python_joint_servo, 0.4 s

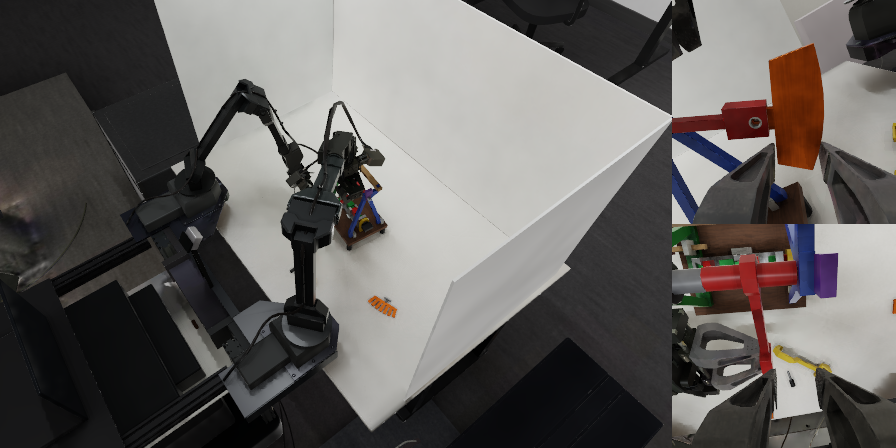R joints 38 4 11 -3 76 51, 287 -72 240, -1 -3 -100, -19 -98 3, 27. L joints -23 38 37 77 -86 15, 256 -31 132, -14 -99 0, -85 12 -51, 30. Camera -222 -696 1231, 36 46 -81, 79 -61 0
right.servo_j([0.662, 0.069, 0.196, -0.047, 1.335, 0.889])
right.gripper.move(0.027)
left.servo_j([-0.401, 0.657, 0.642, 1.345, -1.502, 0.255])
left.gripper.move(0.030)

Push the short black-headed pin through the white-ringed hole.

right.servo_j([1.081, -0.202, 0.765, -0.438, 0.964, 1.437])
right.gripper.move(0.028)
left.gripper.move(0.000)
